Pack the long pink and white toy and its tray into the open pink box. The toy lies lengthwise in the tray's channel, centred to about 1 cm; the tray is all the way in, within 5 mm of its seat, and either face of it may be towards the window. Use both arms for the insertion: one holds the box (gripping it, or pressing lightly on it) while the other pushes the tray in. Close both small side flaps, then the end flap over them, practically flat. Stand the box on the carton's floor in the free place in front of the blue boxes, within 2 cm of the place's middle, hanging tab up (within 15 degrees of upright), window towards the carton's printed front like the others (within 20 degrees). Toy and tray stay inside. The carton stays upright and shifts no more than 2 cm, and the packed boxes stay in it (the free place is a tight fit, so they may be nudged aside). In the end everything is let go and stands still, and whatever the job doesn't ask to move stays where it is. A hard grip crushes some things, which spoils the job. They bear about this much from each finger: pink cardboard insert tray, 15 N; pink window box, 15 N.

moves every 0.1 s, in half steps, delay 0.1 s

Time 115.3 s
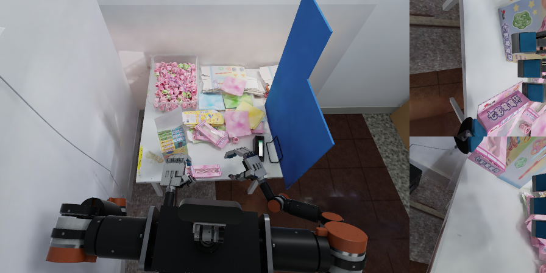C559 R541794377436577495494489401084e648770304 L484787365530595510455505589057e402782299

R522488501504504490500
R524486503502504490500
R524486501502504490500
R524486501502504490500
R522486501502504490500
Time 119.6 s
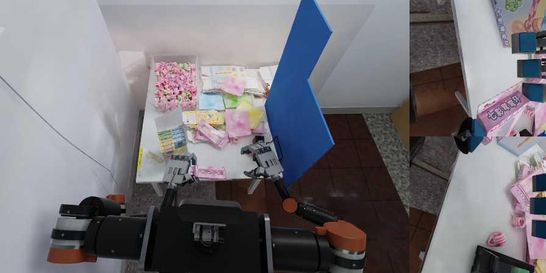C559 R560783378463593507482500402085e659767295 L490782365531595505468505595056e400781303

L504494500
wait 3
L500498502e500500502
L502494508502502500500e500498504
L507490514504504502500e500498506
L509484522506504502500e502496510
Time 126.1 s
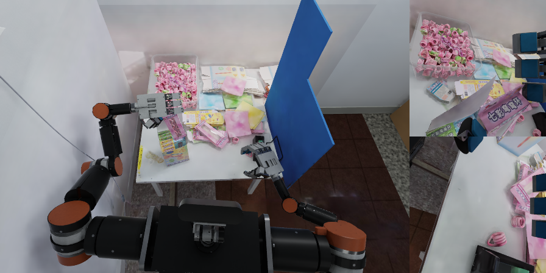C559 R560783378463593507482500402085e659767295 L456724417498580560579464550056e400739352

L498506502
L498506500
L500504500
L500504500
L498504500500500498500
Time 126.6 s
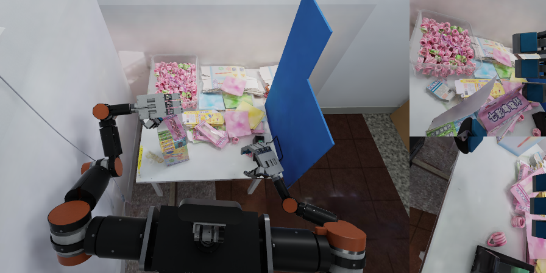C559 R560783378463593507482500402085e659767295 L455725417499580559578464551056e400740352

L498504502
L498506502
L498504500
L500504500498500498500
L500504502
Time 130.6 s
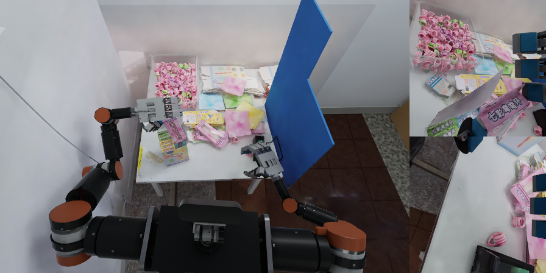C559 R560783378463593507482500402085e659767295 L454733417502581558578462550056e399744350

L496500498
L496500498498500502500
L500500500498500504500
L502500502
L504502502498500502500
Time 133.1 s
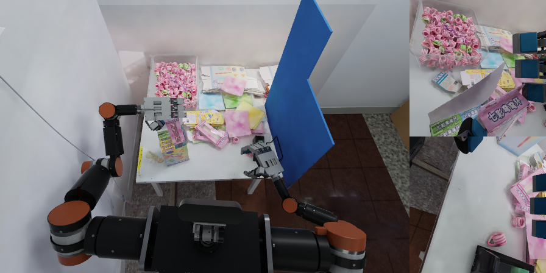C559 R560783378463593507482500402085e659767295 L457734418493584554582474551056e400739352

L504502496
L504500496
L504500496
L504502496498500502500
hold
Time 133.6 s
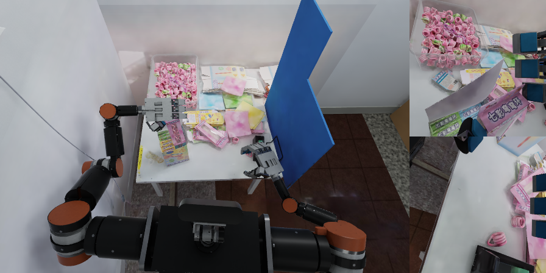C559 R560783378463593507482500402085e659767295 L458734416492584554582475551056e401739352

L500500500
L502504502
L502504502
L502504500500500502500
L502506500
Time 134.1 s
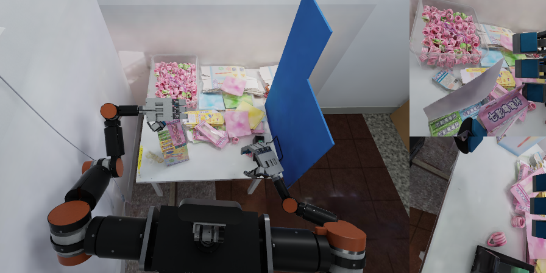C559 R560783378463593507482500402085e659767295 L459735417491584554582476552056e401739352

L502506500
L502504500
L502504500498500502500
L502502498500500502500
L504500498
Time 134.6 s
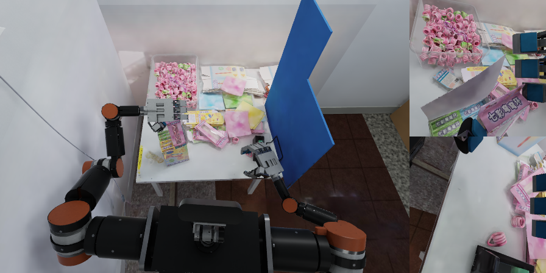C559 R560783378463593507482500402085e659767295 L459736417490584554582477552056e401740351

L504502496502500502500
L502502496
L502502496502500502500
L504502496502500504500
L504502496502500502500
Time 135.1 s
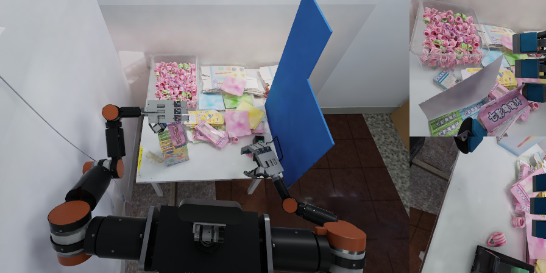C559 R560783378463593507482500402085e659767295 L460736416489583555583477551056e401741351

L502502496502500502500
hold
L502502498502500502500
L504502496
L504502496502500502500
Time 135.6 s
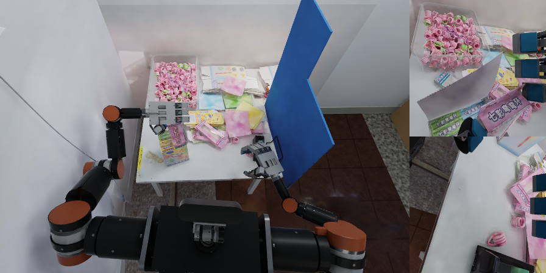C559 R560783378463593507482500402085e659767295 L460737415487581557583477551056e401741350

L502502496
L502502496502500502500
L502502496
L504502496502498502500
L504502496504498502500
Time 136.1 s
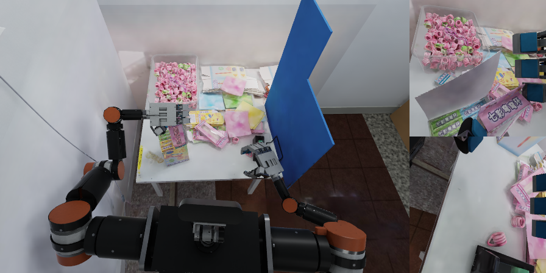C559 R560783378463593507482500402085e659767295 L461737414486580559583477551056e402743350

hold
L502502498
L502502498502500502500
L502502496
L504502496
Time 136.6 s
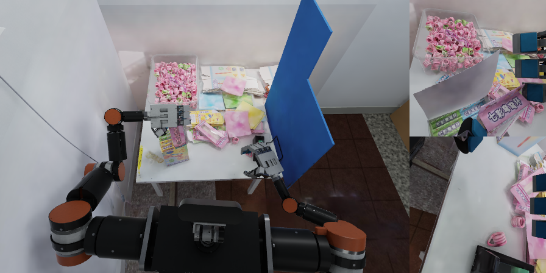C559 R560783378463593507482500402085e659767295 L461737413485578560583477551056e402744349

L504502496502500502500
L502502496
L502502496502500502500
L504502496
L504502496502500502500
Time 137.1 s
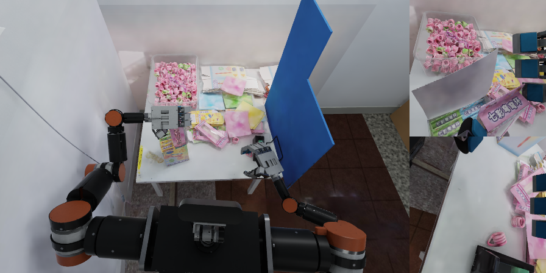C559 R560783378463593507482500402085e659767295 L462738412484577562583477550056e402745349

L502502496
L502502496502500502500
L504502498
L504502498502500502500
L502502496
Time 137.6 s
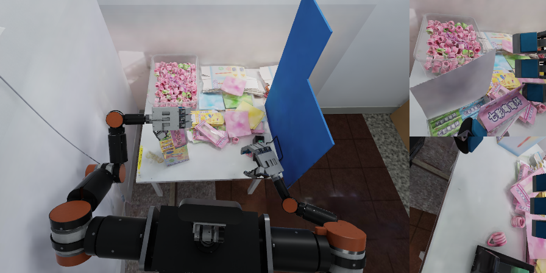C559 R560783378463593507482500402085e659767295 L463738411483575563584477550056e402746348

L502502496502500502500
L504502496
L504502496502500502500
L502502498
L502502498502500502500
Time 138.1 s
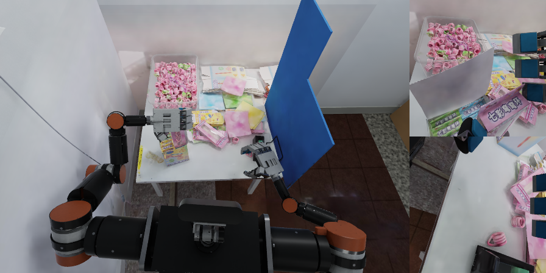C559 R560783378463593507482500402085e659767295 L464738410482574565584478549056e403747347

L504502496504500502500
L504502496
L502502496502500502500
L502502496
L504502496502500502500
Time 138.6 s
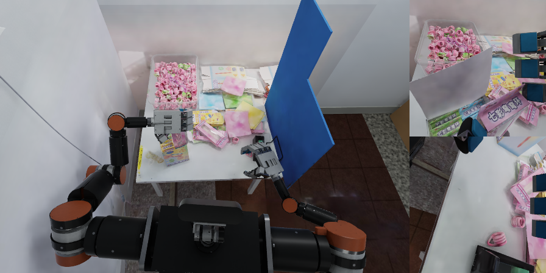C559 R560783378463593507482500402085e659767295 L464739409481572567584478549056e403748347

L504502496
L504502496502500502500
L502502496
L502502498502500502500
hold
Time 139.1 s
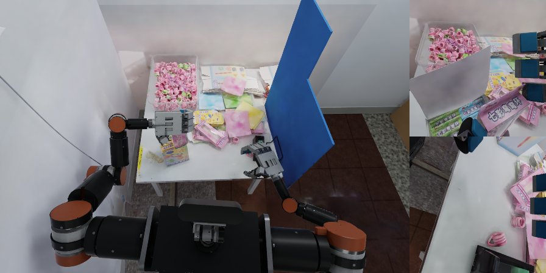C559 R560783378463593507482500402085e659767295 L465739408480570568585478548056e403749346

hold
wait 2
L500512498
L502524496502500502500
L502528494
L502528494502500502500
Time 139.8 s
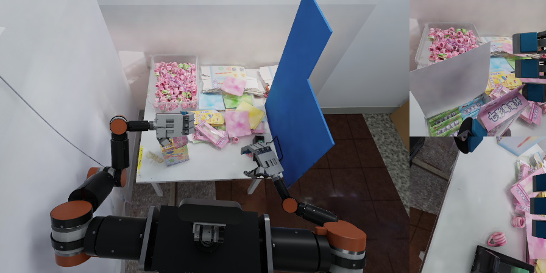C559 R560783378463593507482500402085e659767295 L465742408479569569585478548056e403751345

L502520498
L502522498
L500526498
L500528498502500500500
L502526498
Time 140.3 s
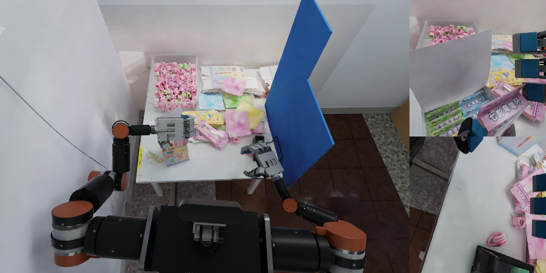C559 R560783378463593507482500402085e659767295 L466749407478568570585478548056e403756342

L502528498
L500528498
L500526498
L500522500
L500520500
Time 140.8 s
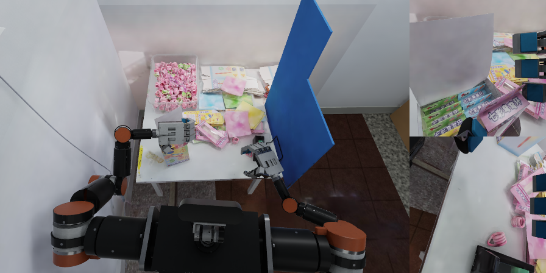C559 R560783378463593507482500402085e659767295 L466755407479568571585477548056e402760338

L500520500
L500518500
L500516500
L500514500
L500514498
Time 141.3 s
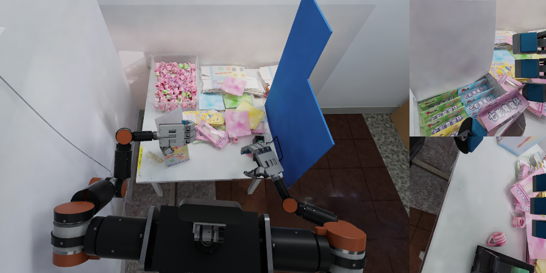C559 R560783378463593507482500402085e659767295 L466760407479568570585477548056e402763336

L500510498
L500508500
L500508500
L500510500
L500508500
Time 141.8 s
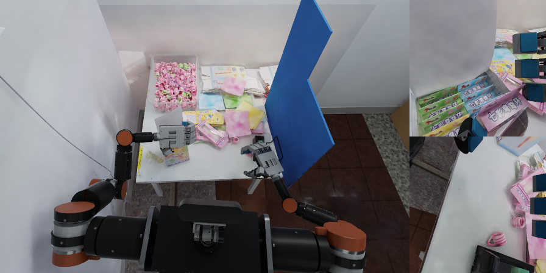C559 R560783378463593507482500402085e659767295 L466763407479568570585478548056e402764335

L500508500
L500506500
L500506500
L500506500
L500506500
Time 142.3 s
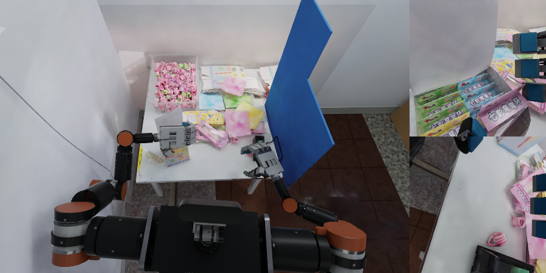C559 R560783378463593507482500402085e659767295 L466764407479568570585478548056e402765334

L500506500
L500504500
L500504500
L500506500
L500506500
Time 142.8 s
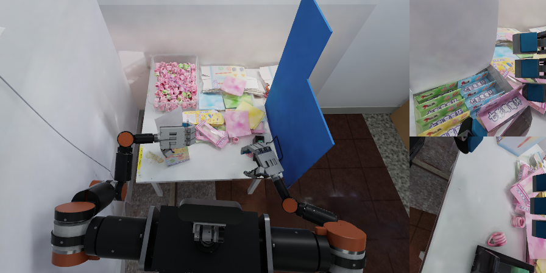C559 R560783378463593507482500402085e659767295 L466765407479568570585478548056e402765333

L500504500
L500504500
L500506500
L500504500
hold
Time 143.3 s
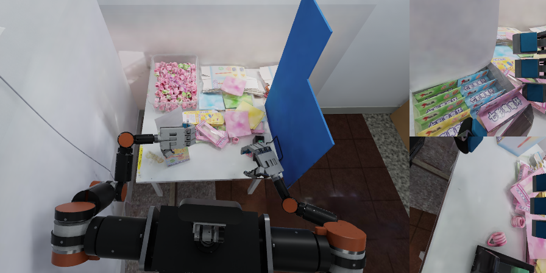C559 R560783378463593507482500402085e659767295 L466767407479568570585478548056e402766333

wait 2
L500502500
L500504500
L500506500
L500506500
L500504498
L500504498
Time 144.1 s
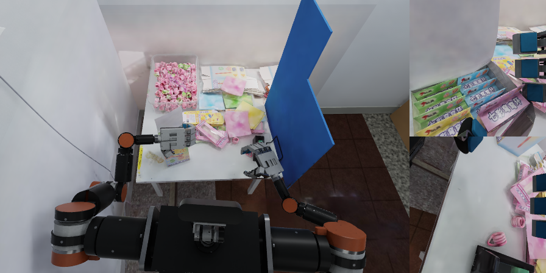C559 R560783378463593507482500402085e659767295 L466768407479568570585478548056e402766332

L500506500
L500506500
L500506500
L500504500
L500504500
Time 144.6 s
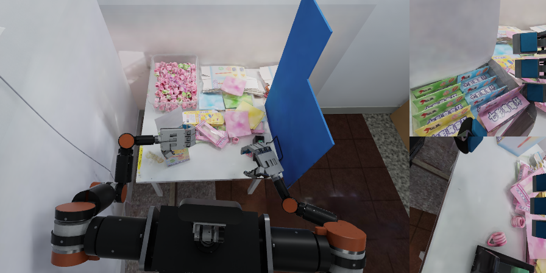C559 R560783378463593507482500402085e659767295 L466769407479568570585478548056e402767332

L500506500
L500506500
L500506500
L500504500
L500500500
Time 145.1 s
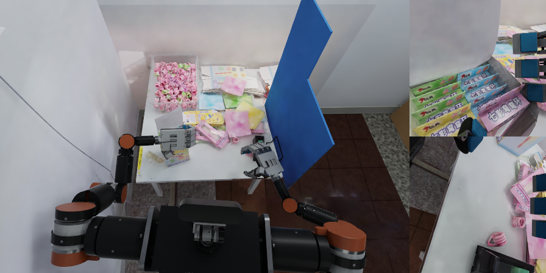C559 R560783378463593507482500402085e659767295 L466770407479568570585478548056e402767331

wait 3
L500500500500500500514
L500498500500500500514
L500498500500500500507
hold
hold
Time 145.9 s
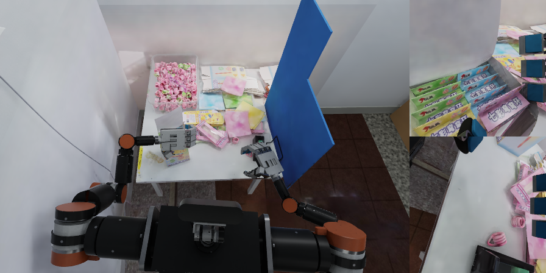C559 R560783378463593507482500402085e659767295 L466770407479568570585478548066e402767331

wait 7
L500500500500500500511
L500500500500500500511
L500500500500500500506
hold
hold
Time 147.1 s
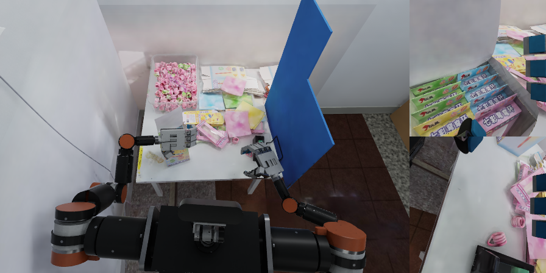C559 R560783378463593507482500402085e659767295 L466770407479568570585478548075e402767332

hold
L500470500500500500507
L500442500500500500507
L504436494502500500505
L507440486
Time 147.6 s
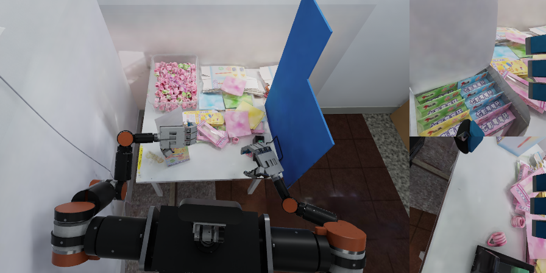C559 R560783378463593507482500402085e659767295 L466763406478568570585478548080e402764335

L509446478
L511450473
L511452473
L511452475
L505472486
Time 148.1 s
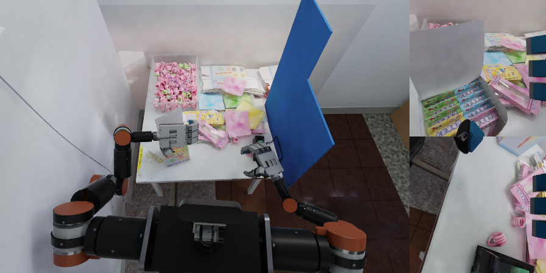C559 R560783378463593507482500402085e659767295 L469749400478568570585478548082e404760338

L502492498
hold
hold
hold
hold
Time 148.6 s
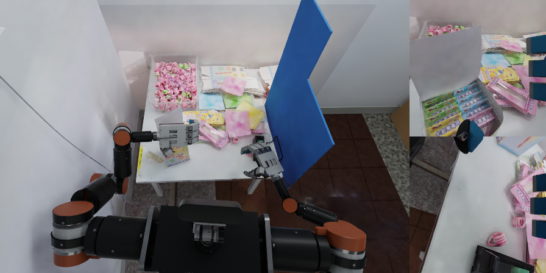C559 R560783378463593507482500402085e659767295 L469747399478568570585478548082e404758339

hold
hold
hold
hold
hold
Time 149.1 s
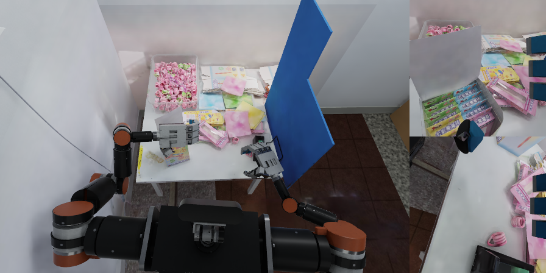C559 R560783378463593507482500402085e659767295 L469747399479568570585478548082e404758339

hold
hold
hold
hold
hold
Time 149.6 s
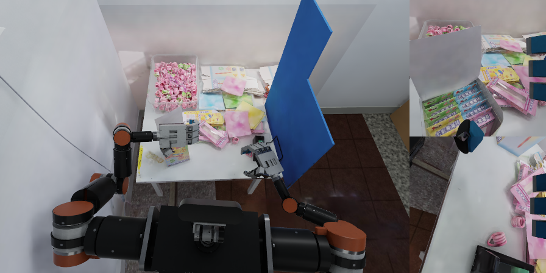C559 R560783378463593507482500402085e659767295 L469747399478568570585478548082e404758339

done
